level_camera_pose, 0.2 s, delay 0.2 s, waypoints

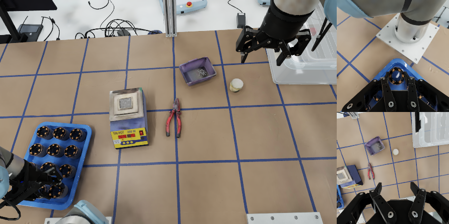R 224 427 337, 1 100 0, 99 -1 -15, 87. L -451 721 24, 23 93 -30, -78 0 -63, 51. Camera 793, -5 91 41, 100 6 0
R556607334501600500599499485087 L387680256523593470422500437051

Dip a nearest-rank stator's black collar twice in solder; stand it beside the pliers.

L387673256524593471422500437011
